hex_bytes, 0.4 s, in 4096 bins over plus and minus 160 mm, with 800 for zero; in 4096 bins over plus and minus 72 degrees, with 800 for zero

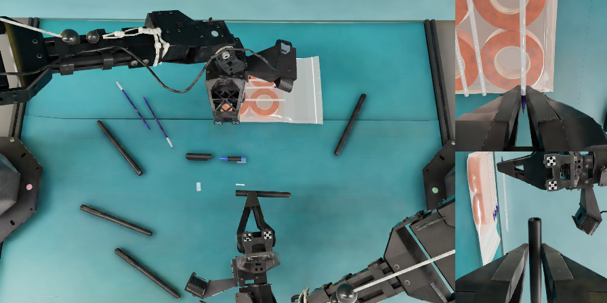R 38 697 134, -11 -1 99, -1 -100 -1, 9. L 4 743 339, 9 100 0, -1 0 -100, 1. Camera 801, 0 95 30, 100 0 0

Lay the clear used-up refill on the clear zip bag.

800800800800800800FFF7FC7E590C8027FD800FFF
